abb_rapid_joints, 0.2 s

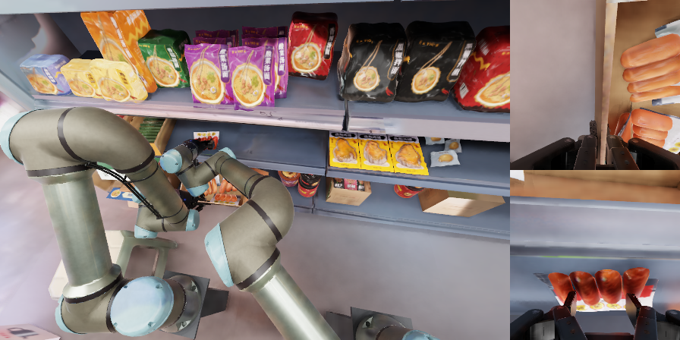R joints 139 -17 46 -162 -127 33, 649 411 22, 81 3 -58, -4 100 0, 60. L joints 100 -43 142 -203 -123 102, 389 362 -118, 29 -50 -82, 94 0 34, 7. Camera 71 0 761, 51 16 -85, 17 -98 -9
T_ROB_R: MoveAbsJ [139.2,-17.3,46.0,-162.3,-127.0,33.0], vmax, fine, tool0;
T_ROB_R: g_MoveTo 59.5;
T_ROB_L: MoveAbsJ [100.0,-43.2,142.3,-202.7,-123.0,102.4], vmax, fine, tool0;
T_ROB_L: g_MoveTo 7.2;

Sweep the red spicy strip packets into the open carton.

T_ROB_R: MoveAbsJ [139.0,-19.0,49.5,-164.0,-126.9,32.9], vmax, fine, tool0;
T_ROB_R: g_MoveTo 59.2;
T_ROB_L: g_MoveTo 0.1;
